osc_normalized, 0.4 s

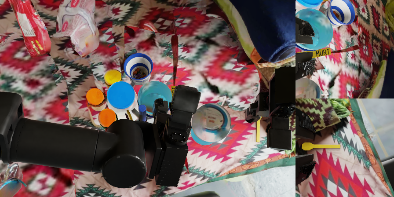R 296 -391 66, -7 -16 -98, 37 91 -18, 31. L 375 -108 180, 66 -23 -71, -42 -90 -10, 17. Camera 158 6 865, 34 -8 -94, -23 -97 0

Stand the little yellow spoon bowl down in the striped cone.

[-0.012, 0.006, 0.001, 0.000, 0.000, 0.000, 0.23, -0.029, 0.019, 0.120, 0.000, 0.000, 0.000, 0.58]
